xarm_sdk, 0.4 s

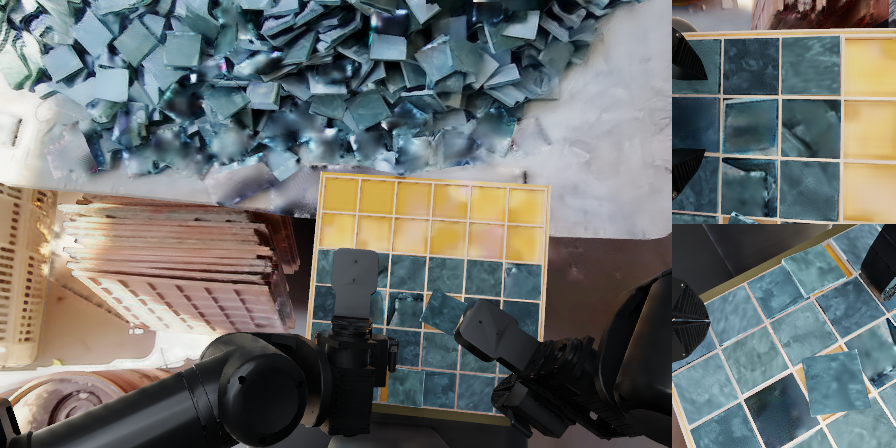R 107 -144 13, -14 16 -98, 83 -52 -20, 0. L 165 47 -10, 16 -3 -99, -5 -100 2, 58. Camera 149 32 770, 23 7 -97, 5 -100 -6
right.set_servo_cartesian([106.8, -144.4, 13.3, -168.6, -3.5, 57.4])
right.set_gripper_position(0)
left.set_servo_cartesian([165.3, 46.9, -9.9, 178.6, -9.4, -2.4])
left.set_gripper_position(519)

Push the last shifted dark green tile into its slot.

left.set_servo_cartesian([162.5, 46.6, 1.0, 178.4, -9.1, -2.2])
left.set_gripper_position(523)
